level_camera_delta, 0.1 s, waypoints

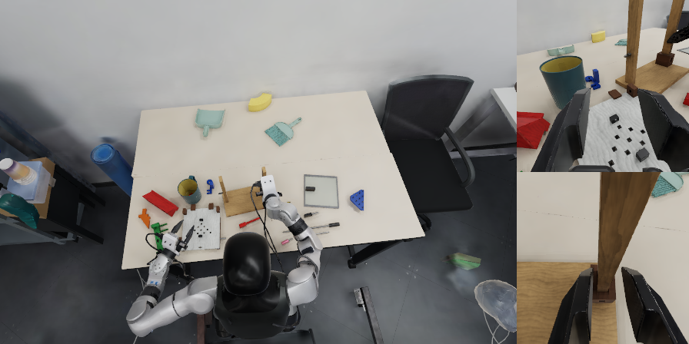R 6 1019 497, -19 56 81, 97 -2 24, 24. L -283 985 322, 42 7 90, 90 9 -43, 41. Camera 1110, -2 88 48, 100 2 0

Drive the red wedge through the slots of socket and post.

R505470485507502504502 L499500499500500500501
